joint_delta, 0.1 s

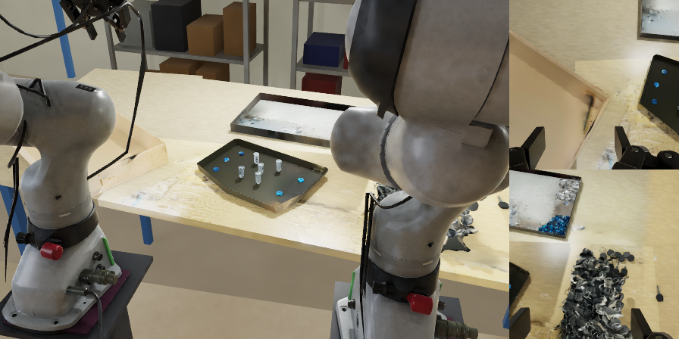R joints -3 -63 -7 -161 -3 127 -10, 355 -352 400, 49 -1 -87, 3 -100 3, 88. L joints 3 -62 5 -162 2 127 7, 351 344 380, 45 0 -89, -4 -100 -2, 66. Camera -644 -195 684, 84 18 -51, 20 -98 0

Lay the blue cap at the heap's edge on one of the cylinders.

L468638433531472567426464
